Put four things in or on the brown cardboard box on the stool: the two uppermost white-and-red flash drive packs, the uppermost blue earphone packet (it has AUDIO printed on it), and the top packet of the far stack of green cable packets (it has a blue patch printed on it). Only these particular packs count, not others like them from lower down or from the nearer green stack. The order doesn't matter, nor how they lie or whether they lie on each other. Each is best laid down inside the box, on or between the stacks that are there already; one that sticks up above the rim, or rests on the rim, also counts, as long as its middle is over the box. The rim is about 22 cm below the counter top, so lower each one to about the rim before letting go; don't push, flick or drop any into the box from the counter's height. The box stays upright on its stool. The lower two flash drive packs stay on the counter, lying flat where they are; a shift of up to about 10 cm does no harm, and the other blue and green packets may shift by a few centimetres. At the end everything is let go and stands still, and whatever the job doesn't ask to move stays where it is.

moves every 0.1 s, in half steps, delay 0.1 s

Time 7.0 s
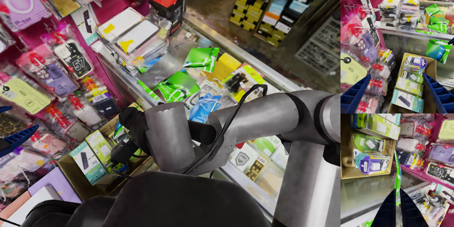C567 R463634300453580538430440538007e561576279 L399609295542559569586499449102e377607196

R464646486497472486494
R472648494499474487494
R477648501497478488494e468602506
R475650497497476488494e465604499
R480632498496482491494
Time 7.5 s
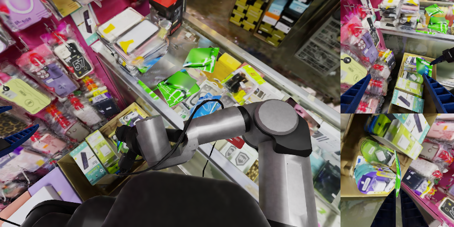C567 R453672298453585525415449515007e551597283 L399609295542559569586499449102e377607196

R487612499497486493494
R492586501500492496494
R498574501
R499562498e493550488
R501554497e495546487
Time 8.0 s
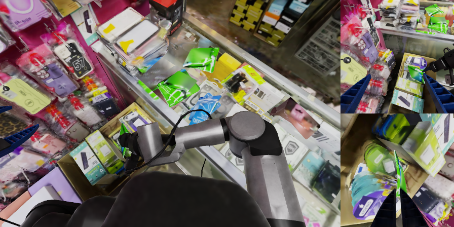C567 R451694298455586522413452509007e546610281 L399609295542559569586499449102e377607196

R501532497497500499520
R499512498497500499520
R499502503500500500513
hold
hold
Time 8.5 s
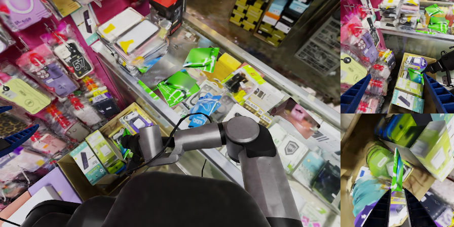C567 R451698297455587521413452510025e546614280 L399609295542559569586499449102e377607196

hold
hold
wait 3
R510478494
R523456488
R537412491498504496505
